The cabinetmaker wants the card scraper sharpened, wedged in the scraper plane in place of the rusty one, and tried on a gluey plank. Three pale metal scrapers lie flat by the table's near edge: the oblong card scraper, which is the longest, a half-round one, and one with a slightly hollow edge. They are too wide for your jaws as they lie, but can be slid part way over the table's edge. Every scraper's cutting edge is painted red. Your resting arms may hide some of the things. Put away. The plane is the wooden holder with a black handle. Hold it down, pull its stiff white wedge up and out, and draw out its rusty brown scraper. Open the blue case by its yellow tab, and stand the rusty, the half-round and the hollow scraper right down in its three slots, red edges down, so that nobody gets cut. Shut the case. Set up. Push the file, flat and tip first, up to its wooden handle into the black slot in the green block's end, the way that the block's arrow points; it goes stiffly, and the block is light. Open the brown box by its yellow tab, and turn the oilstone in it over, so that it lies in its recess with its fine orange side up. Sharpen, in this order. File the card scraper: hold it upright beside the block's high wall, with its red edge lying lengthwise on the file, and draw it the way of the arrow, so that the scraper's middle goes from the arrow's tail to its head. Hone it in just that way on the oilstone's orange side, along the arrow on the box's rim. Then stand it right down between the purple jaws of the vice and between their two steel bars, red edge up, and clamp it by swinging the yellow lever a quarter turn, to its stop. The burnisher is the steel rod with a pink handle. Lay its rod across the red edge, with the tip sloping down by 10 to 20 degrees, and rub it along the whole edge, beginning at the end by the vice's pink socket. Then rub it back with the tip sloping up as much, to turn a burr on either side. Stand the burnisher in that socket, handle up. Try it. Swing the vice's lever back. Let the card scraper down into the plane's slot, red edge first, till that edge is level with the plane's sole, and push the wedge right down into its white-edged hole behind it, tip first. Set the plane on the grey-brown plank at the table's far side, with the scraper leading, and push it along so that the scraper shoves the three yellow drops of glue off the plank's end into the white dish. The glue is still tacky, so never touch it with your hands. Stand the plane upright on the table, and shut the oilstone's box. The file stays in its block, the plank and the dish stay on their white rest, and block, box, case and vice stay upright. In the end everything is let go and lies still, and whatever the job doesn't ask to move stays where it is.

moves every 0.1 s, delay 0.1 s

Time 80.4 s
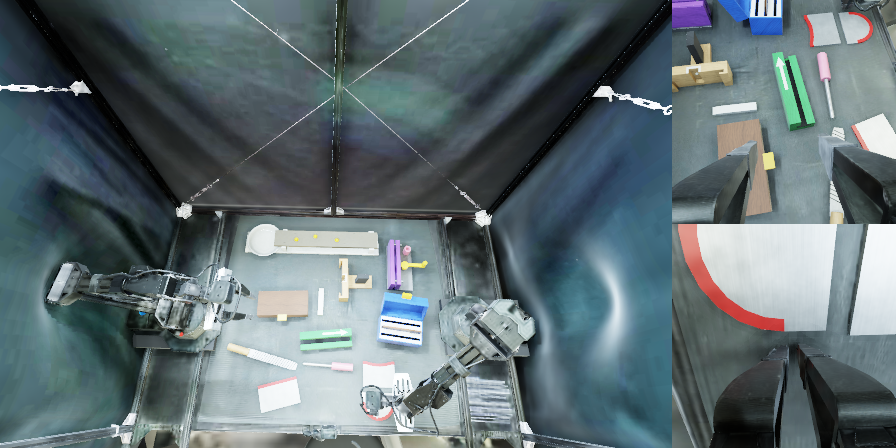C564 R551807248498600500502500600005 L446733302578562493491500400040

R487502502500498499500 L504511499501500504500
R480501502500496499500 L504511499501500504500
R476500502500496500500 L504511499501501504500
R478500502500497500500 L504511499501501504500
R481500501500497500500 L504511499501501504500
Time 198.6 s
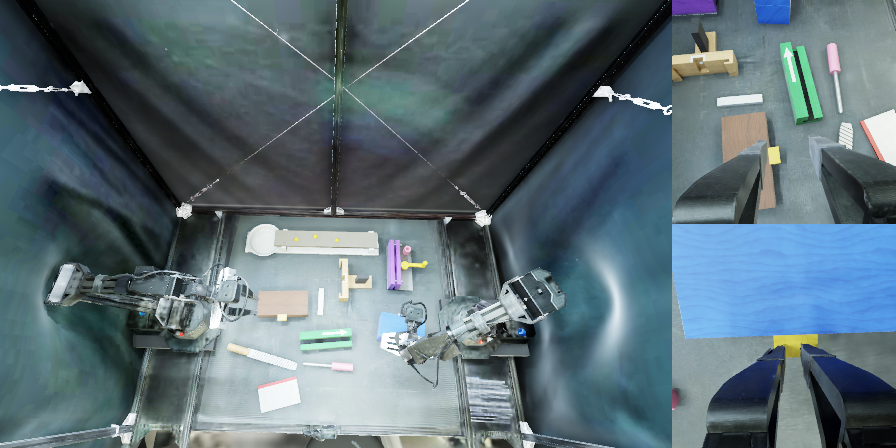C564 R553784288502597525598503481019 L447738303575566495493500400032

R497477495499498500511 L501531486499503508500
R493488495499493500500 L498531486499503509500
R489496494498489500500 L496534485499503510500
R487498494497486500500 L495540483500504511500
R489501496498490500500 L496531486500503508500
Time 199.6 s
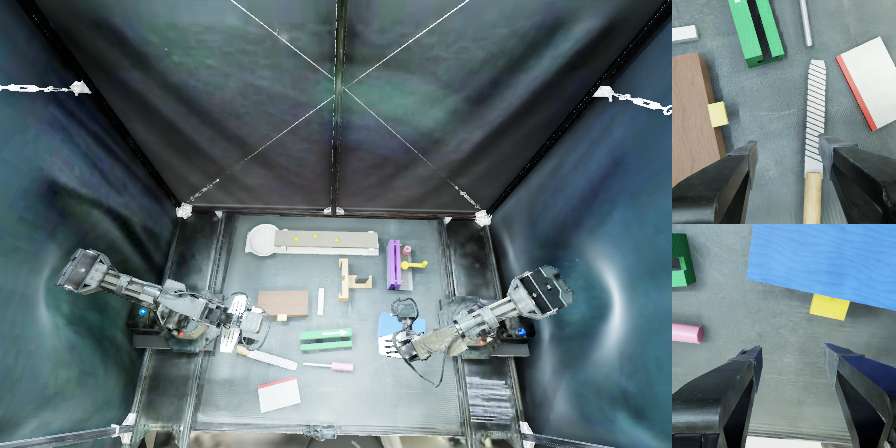C564 R545774285490598516599510505039 L444766290552584487484495401039

R487505499499489501500 L484532490502503509500
R484505498499487502500 L481537487502504511500
R487505499499490501500 L486528491502503508500
R487505499500490502500 L482528494503503508500
R485505499500488502500 L479530494503503509500
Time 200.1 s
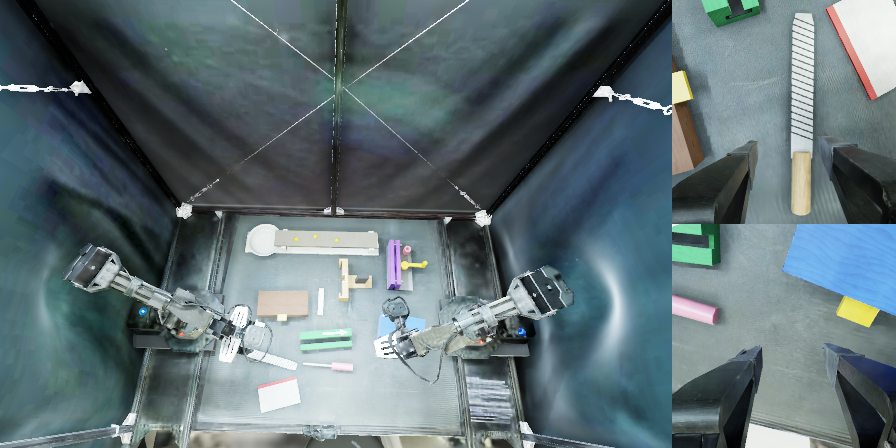C564 R541773284483598511597515520039 L438779285540591487480495402039

R483505498500487503500 L475535493504504510500
R486505499500491502500 L480527495503503508500
R486505500501490502500 L478526498504503508500
R485505501502489503500 L474529500505503509500
R483505501503487504500 L470532500506504510500
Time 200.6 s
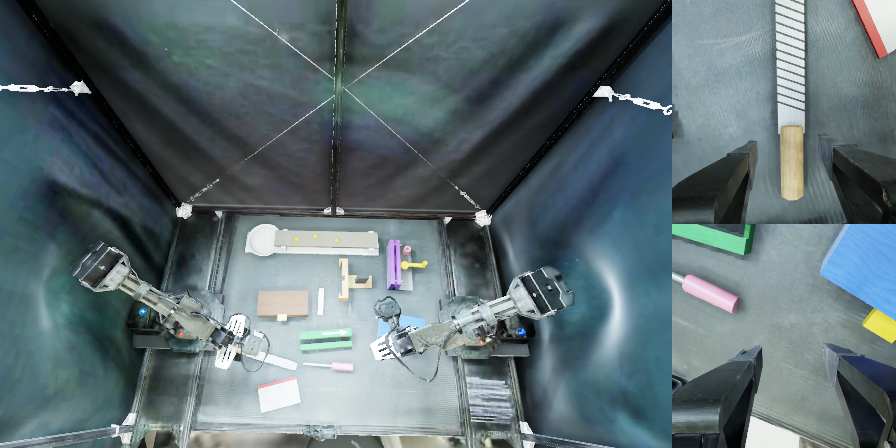C564 R535772283475596507591522534039 L429791283528596490477497403039

R486506501502490502500 L476524500504504507500
R482506502503488504500 L487513501502502504500
R477506503504484506500 L494505502
R473508503505481508500 L496503503
R472509504506481509500 L496502503
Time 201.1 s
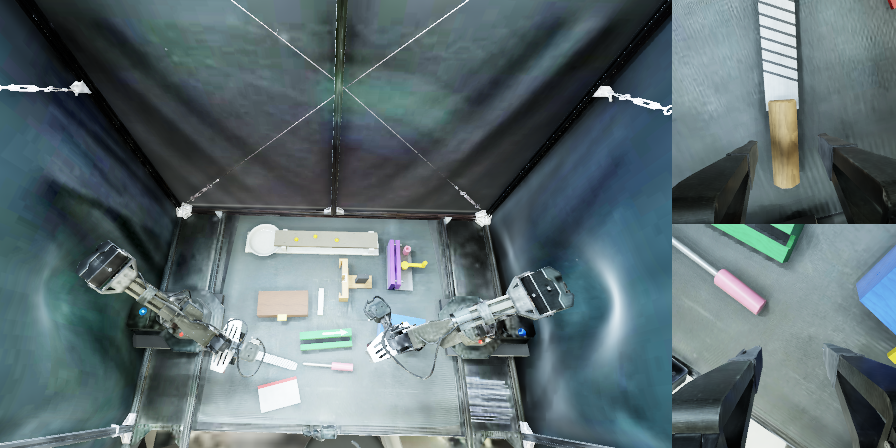C564 R528771284464593503580529552039 L423798283521598493473499404039

R472513504507481509500 L497502502
R474517505507481509500 L497501502
R475521505507481509500 L498501502
R475522506507481509500 L497501502
R476526507508482509500 L497501502
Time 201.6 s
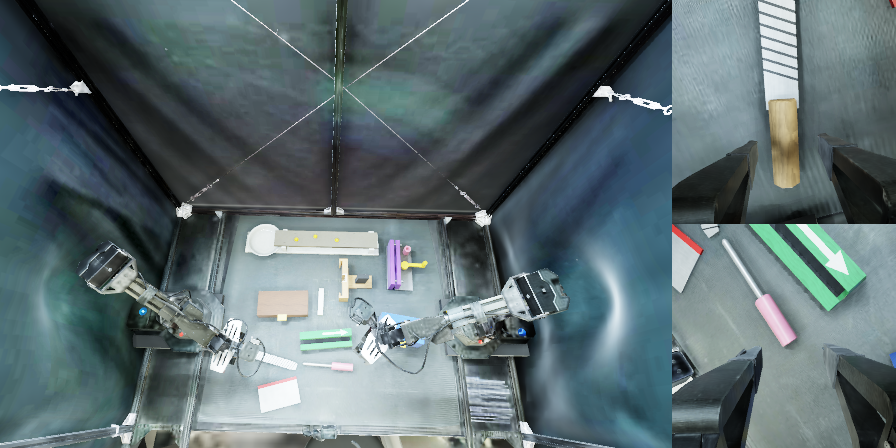C564 R516772285447584498555537575039 L422798283521598493473499404039

R476528507508483509500 L497501502
R478531507509484509500 L497502502
R479532509510484510500 L497501502
R482532510511485510500 L498501502
R485530511512486511500 L498501501
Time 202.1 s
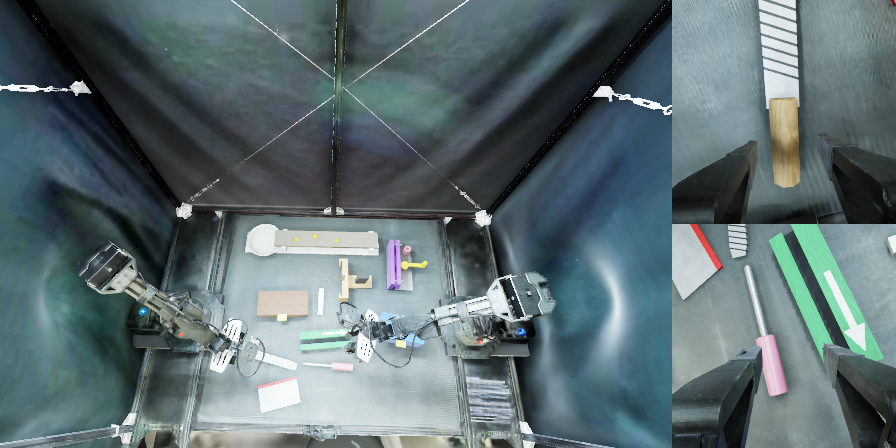C564 R505779288433574493527533591039 L422798283520598493473499404039

R488528513513487511500 L498501501
R490526512513488510500 L498501501
R495522509509492506500 L498501502
R497520508508494505500 L498501502
R498520509509494505500
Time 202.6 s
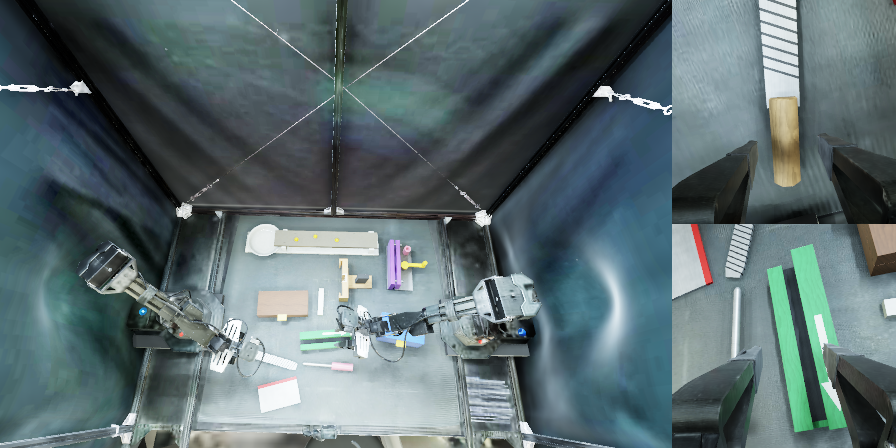C564 R499784292422562492506520598039 L422798283520598494473499404039

R498520509509494505500
R500518507506496503500
R501517508506497503500
R502518508508496503500
R502518509509495504500
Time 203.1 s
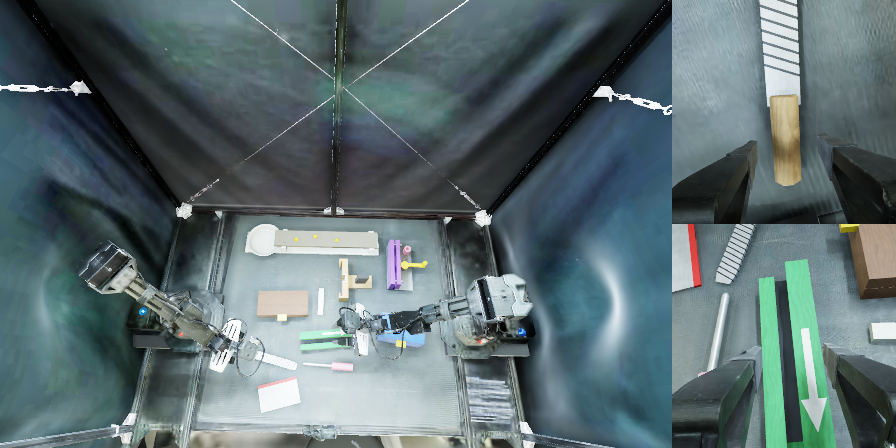C564 R497786295417555492497509600039 L422799283520598494473499404039

R502518509508496503500
R502516506505498501500
R503515503503499499500
R505515502
R505514502
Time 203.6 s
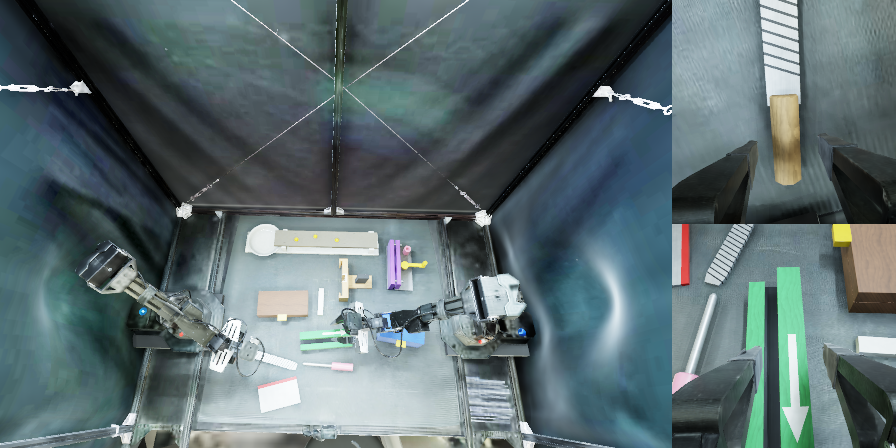C564 R497787297414550493493501600039 L422799283520598494473499404039

R505514501
R504513501
R504514502
R504514501
R504514502
R504514501
R504513502
R503510501
R503509501
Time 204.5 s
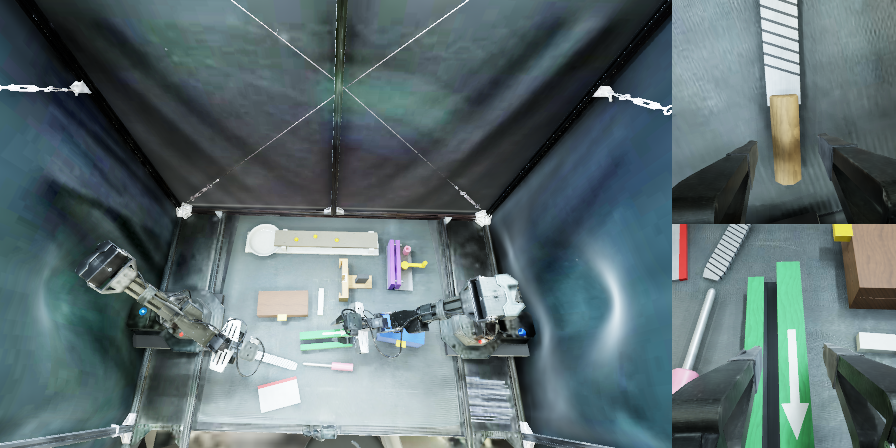C564 R497789297414551493492500600039 L422799283520598494473499404039

R503509501
R503509501
R503509502
R503509501
R503509501
R503509502
R503509501
R503509501
R503509502
R503509501
R503515501 L500507500
R503520501 L500513500
R504522502 L500515500
R504517501 L499511500
R503515502 L499510501
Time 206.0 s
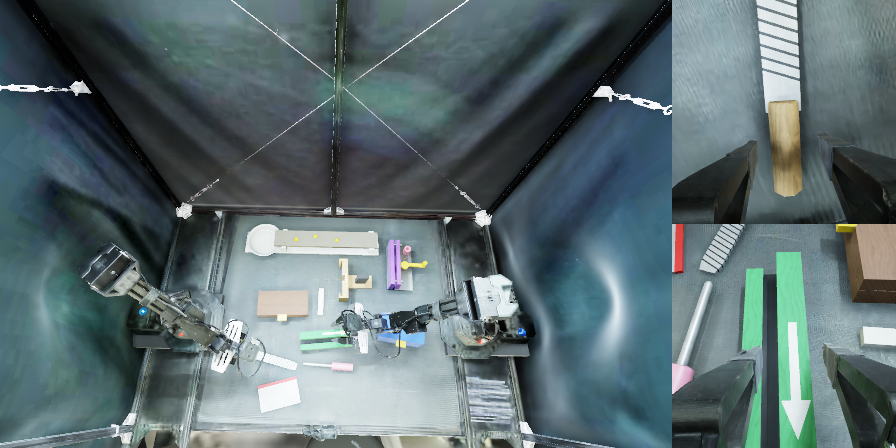C564 R497792297414551493492500600039 L422802283520598493473499404039

R503515502 L498510501
R503516502 L499510501
R503516502 L498510501
R503515502 L498511501
R504515502 L498510501
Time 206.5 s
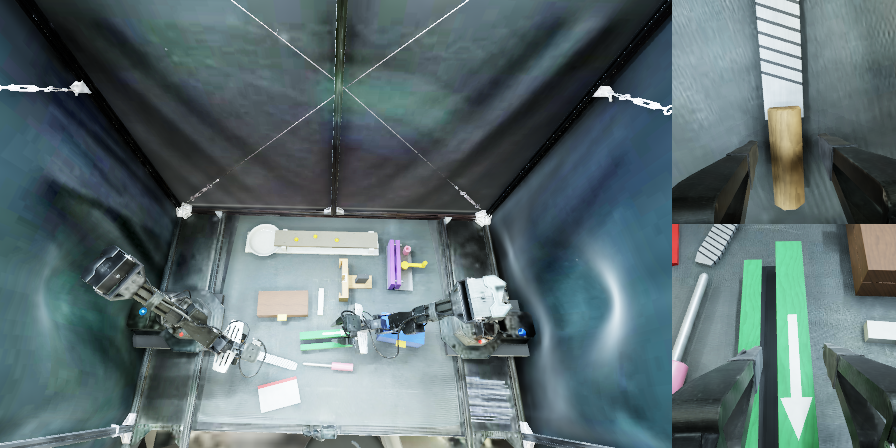C564 R497795297414551493492500600039 L422805283520598493473499404039

R504512502 L498507501
R504510502 L498504501
R504509502 L499502501
R504509501 L498502501
R504509501 L498502501
R504508501 L498502501
R504508502 L498502501
R504508501 L499502501
R504508501 L499502501
R504508501 L498502501
R504508501 L498501501
R504508501 L498501501
R504508501 L498502501
R504509501 L498502501
R505511501 L498502501
R505512502 L498502501
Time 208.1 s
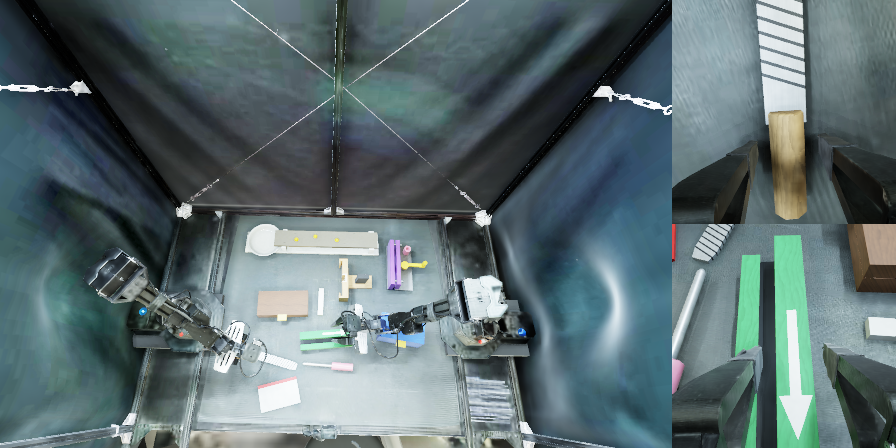C564 R497796298414551493492500600039 L422807283521598493473499404039

R506513502 L497502501
R504508501 L498501501
R503505501
R502504500
R501504500
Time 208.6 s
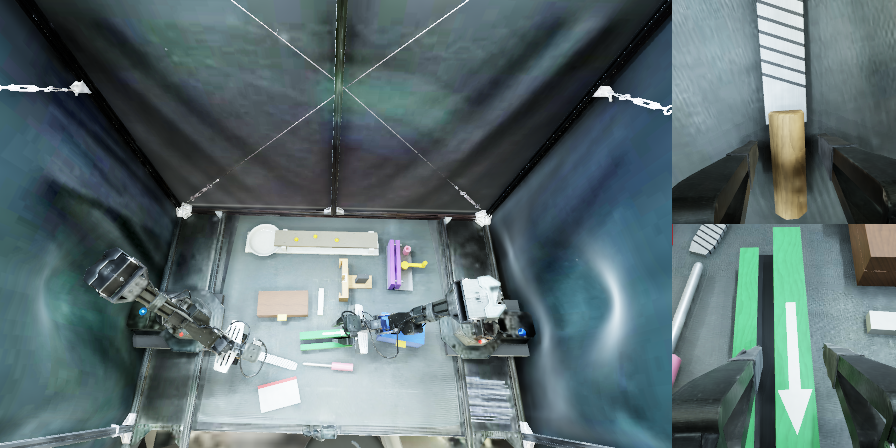C564 R497798298415552494493500600039 L422807283520598493473499404039

R501502500
hold
R501502500
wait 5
R500501501500500500495
R500502500500500500495
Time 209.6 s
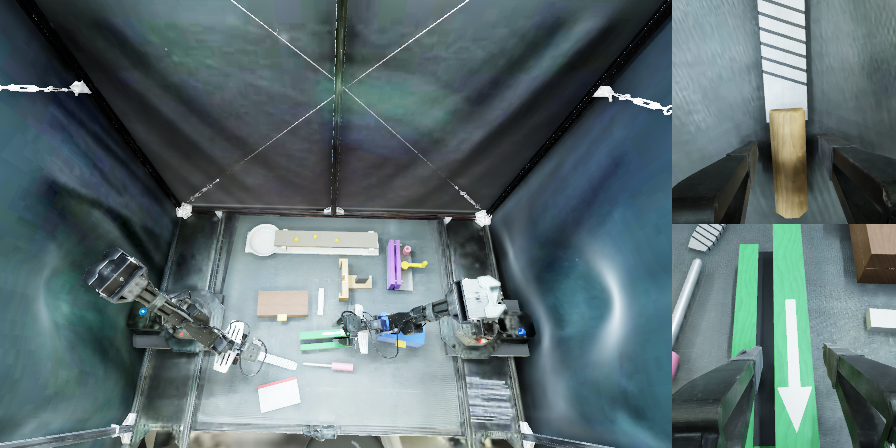C564 R498798298415552494492500600039 L422807283520598494473499404039

R500501500500500500495
R501502500500500500495
R501502500500500500495
R501502500500500499495
R501503500500500499495
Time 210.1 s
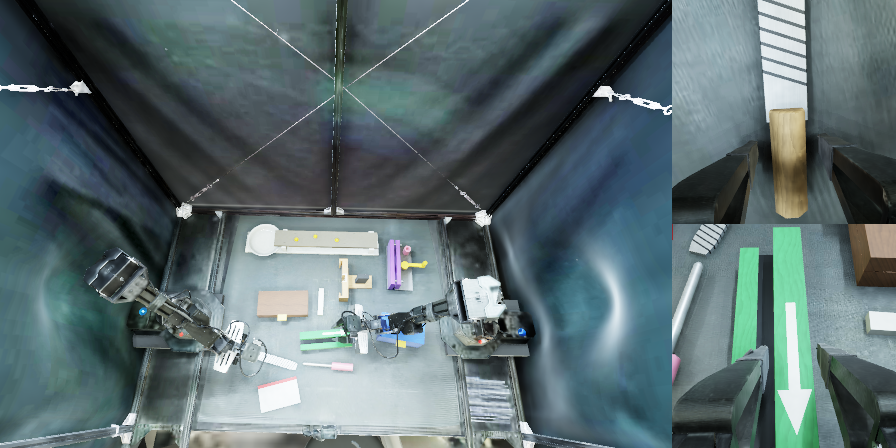C564 R497798298414551494492500600030 L422807283520598494473499404039

R501503500500500499495
R501502500500500499495
R501502500500500499495
R501502501500500500495
R501502500500500500495
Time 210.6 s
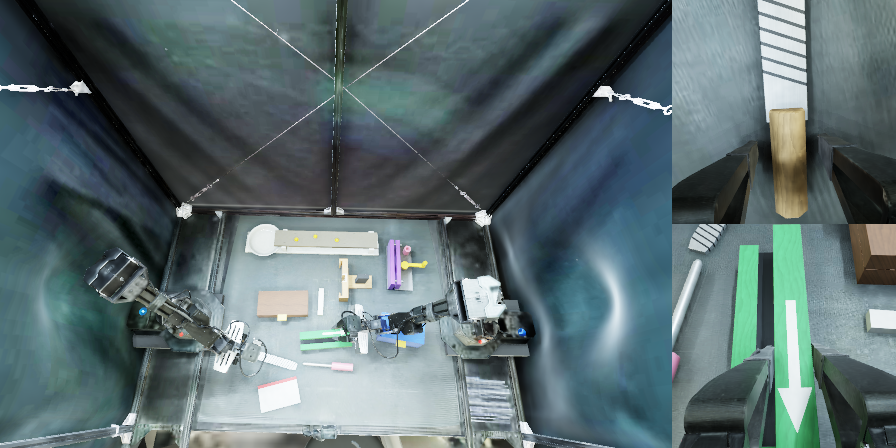C564 R498798298415552494492500600023 L422807283520598494473499404039

R501502500500500500495
R501502500500500499495
R501502500500500499508
L500500500500500500461
L500500500500500500461
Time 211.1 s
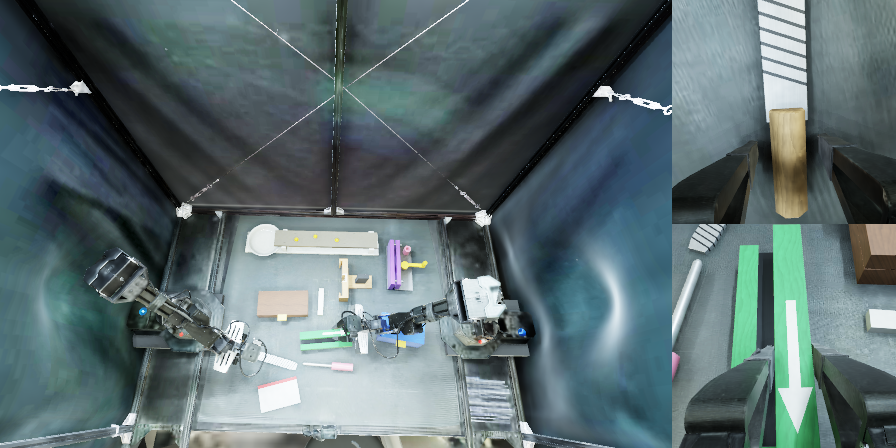C564 R498798298415552494492500600023 L422807283520598494473499404033

L500500500500500500475
L500500500500500500479
L500500500500500500479
R501502500 L500500500500500500479
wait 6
R502501500 L500487500
R503501500 L500475500500499500490
R504501500 L502472500500492499490
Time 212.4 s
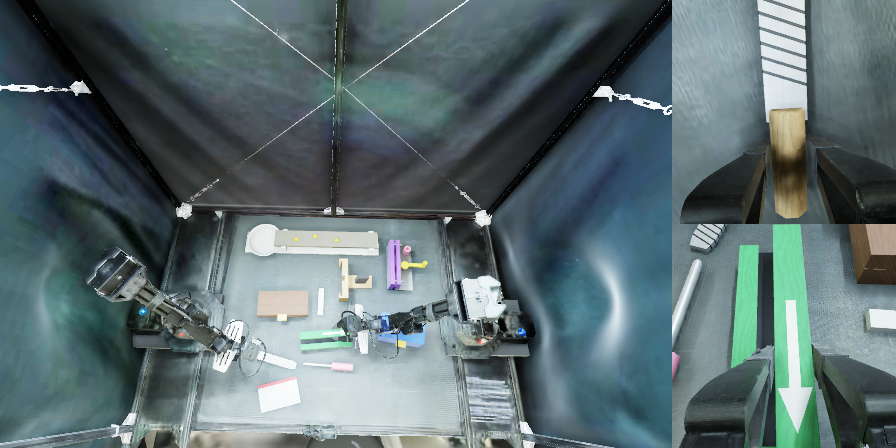C564 R498798298415552494492500600023 L421805284519598494474500403022

R506501500 L505474499500487497490
R507501501 L506480500500483496490
R508501501 L507484501500483496490
R508501501 L508493501500484495490
R507501501 L509500501500486495490
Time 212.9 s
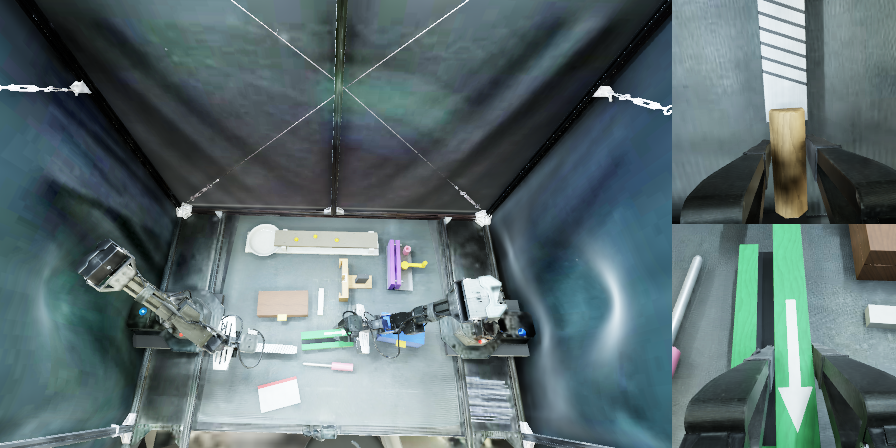C564 R499798298415552494492500600023 L421798285522597500497500400022

R506501501 L508507500500492497490
R504500501 L505512500500497499490
R503500501 L503513500
R503500501 L502508500
R503500500 L502507502
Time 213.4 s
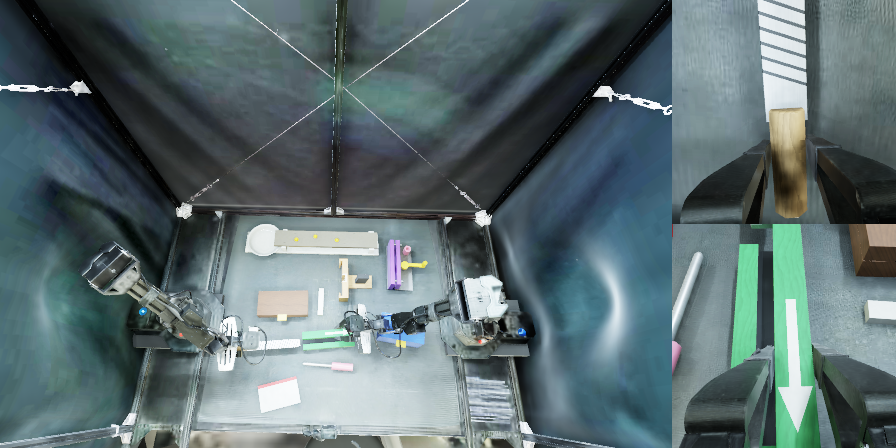C564 R500798298415552494492500600023 L423801285526597501507499400022

R503500500 L502508502
R503501501 L501509502
R503501501 L502509501
R503501500 L501509501
R503500500 L501506501
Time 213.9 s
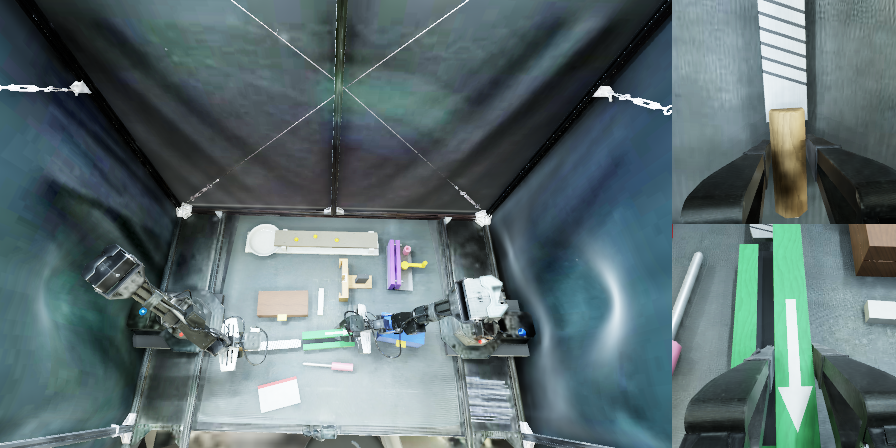C564 R500798298415552494492500600023 L424804285526597501507499400022

R503500501 L501503502
R503500500 L501501502
R503501500
R503500500
R503500501
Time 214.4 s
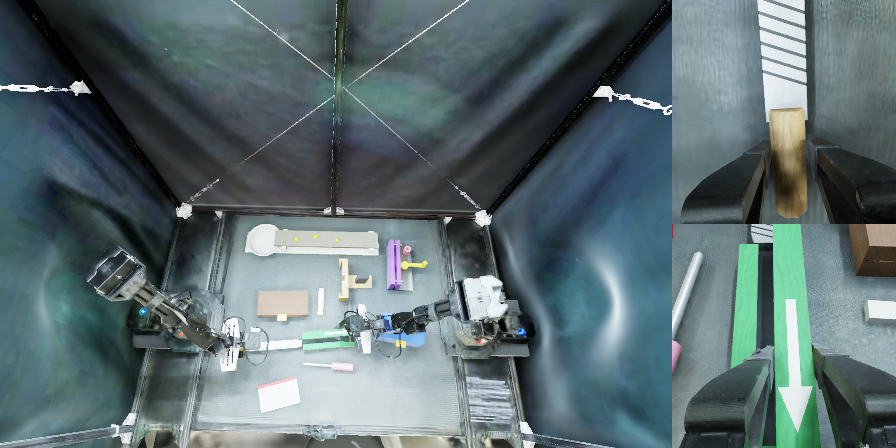C564 R500798298415552494492500600023 L424805285526597501507499400022

R503500500
R503500501
R503501501
R503501501
R503500501
R503500501
R503501500
R503501501
R503500500
R503500500
R503501500
R503501500
R503501501
R503500501
R503500501
R503501500
R503501500
R503501500
R503500501
R503500501
hold
R502501500
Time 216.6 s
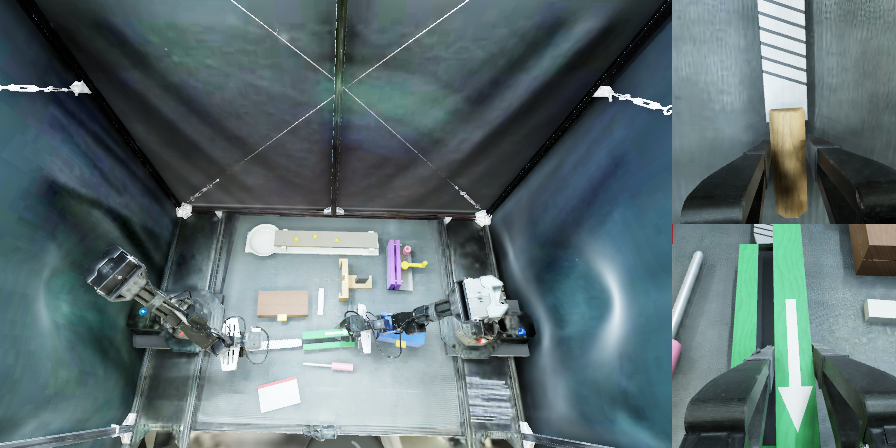C564 R500798298415552494492500600023 L424806285525597502507500400022

hold
R502501500
R502501500
R500501501
R497501500
R495501501
R492500501
R491501500
R491501500
R493501500
R495500500
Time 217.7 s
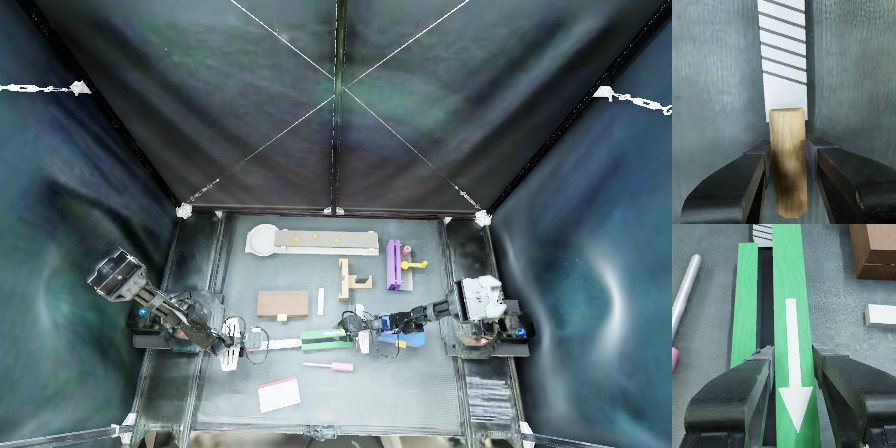C564 R498798298415553494492500600023 L424806285525597501507500400022

R495500500
R495500500
R495500500
R495500500
R495499500
R495500500
R495500500
R495499500
R495500500
R495500500
R495499500
R495500500
R498500500
R501500500
R502500500
R505500500
R507499501
R507499501
R505499501
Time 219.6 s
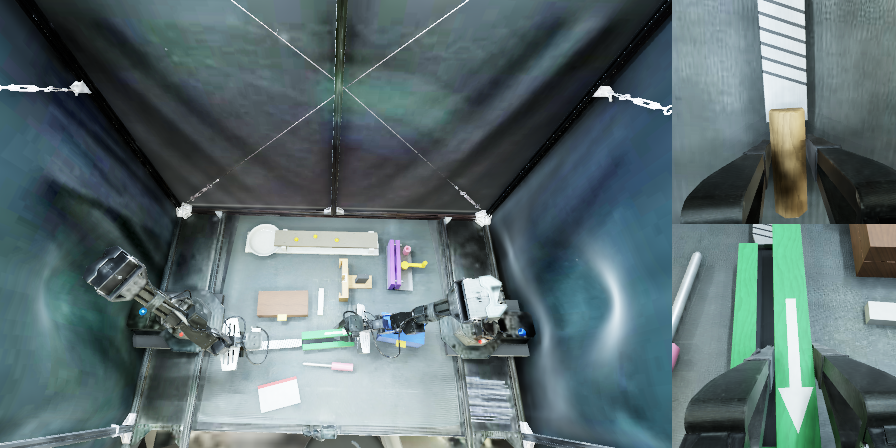C564 R500799298415553494492500600023 L424806285526597502507500400022

R503500500
hold
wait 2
L501500500
L501500500
hold
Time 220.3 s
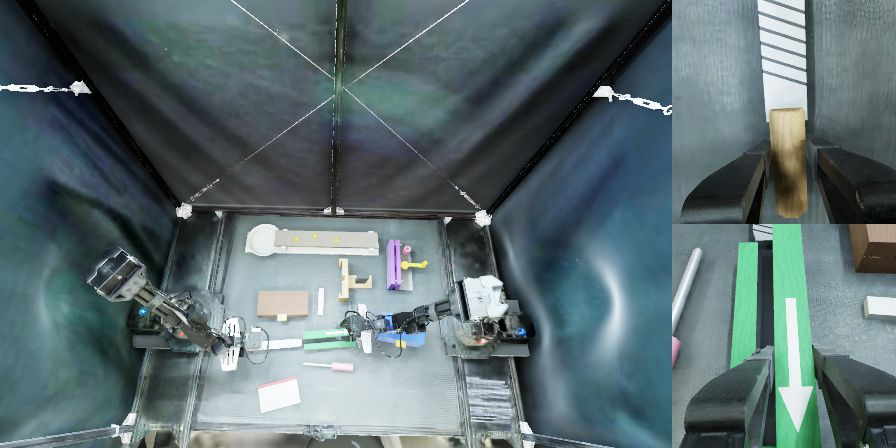C564 R500799298415552494492500600023 L424806285526597501507500400022

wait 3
R497499500
R494499500
R491499500
R488499499
R487500499
R486499499
R489499499
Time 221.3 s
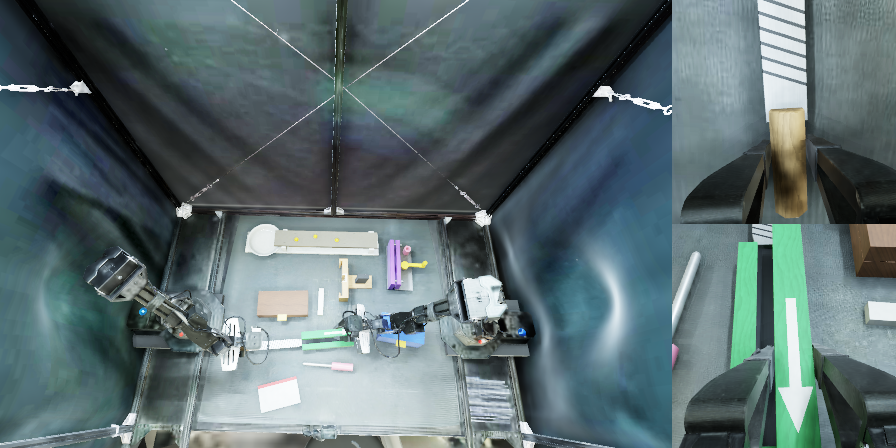C564 R499799298415553494492500600023 L424806285526597501507500400022

R492499499
R492498499
R492499499
R492499499
R492498499
R492499499
R493499499
R492499499
R492499499
R492499499
R492499499
R492499499
R496499499
R499498499
R500499500
R503498500
R505498500
